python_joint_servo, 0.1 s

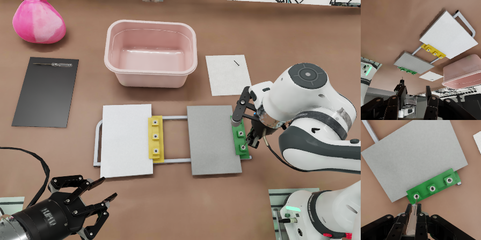R joints 49 -25 -10 -168 -7 140 -18, 236 -327 136, -6 -4 -100, 89 -46 -3, 10. L joints -75 -44 -14 -168 52 158 99, 65 97 318, 46 -58 -67, 78 62 0, 38. Camera 10 -9 859, 37 -11 -92, -4 -99 10
right.servo_j([0.849, -0.436, -0.178, -2.928, -0.118, 2.448, -0.307])
right.gripper.move(0.010)
left.servo_j([-1.313, -0.762, -0.244, -2.925, 0.903, 2.750, 1.730])
left.gripper.move(0.038)

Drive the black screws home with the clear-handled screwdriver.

right.servo_j([0.849, -0.437, -0.178, -2.938, -0.118, 2.450, -0.307])
right.gripper.move(0.000)
